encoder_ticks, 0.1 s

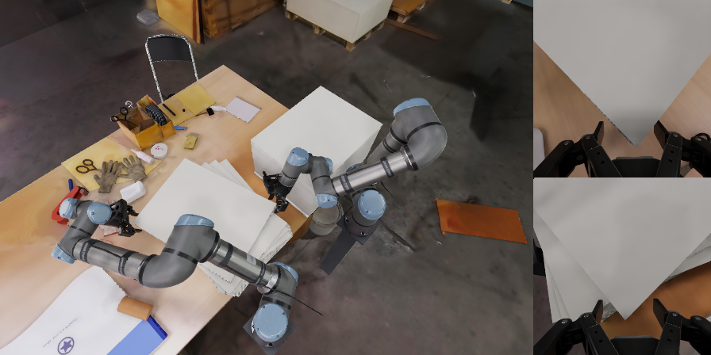R joints -38 -78 -136 -36 102 -7, 324 -38 158, 5 39 -92, 87 -46 -15, 76. L joints -63 -139 -49 -108 73 151, 709 435 124, -24 -45 -86, -86 50 -3, 76. Camera -55 401 1351, 36 -38 -85, -72 -69 0
1614,1162,503,1637,3205,1967,76,1327,469,1488,824,2874,3766,76

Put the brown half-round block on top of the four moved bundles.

1612,1170,511,1622,3206,1965,76,1328,470,1493,819,2875,3767,76
